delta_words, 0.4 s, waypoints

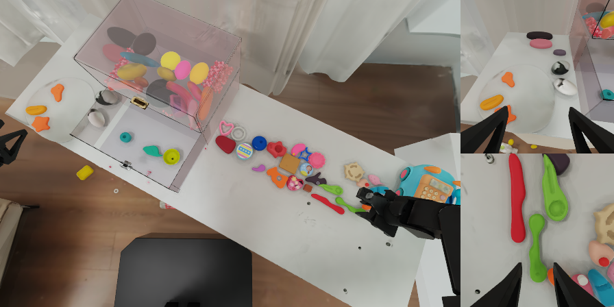R 389 641 -4, -22 97 12, 52 2 86, 34. L -557 522 193, 33 46 83, 93 0 -37, 68. Camera 686, 1 97 24, 100 -1 0

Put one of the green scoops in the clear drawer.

R left 8 down 27 away 8 tipaway 1 open 1 L right 0 tipaway 0 open 1
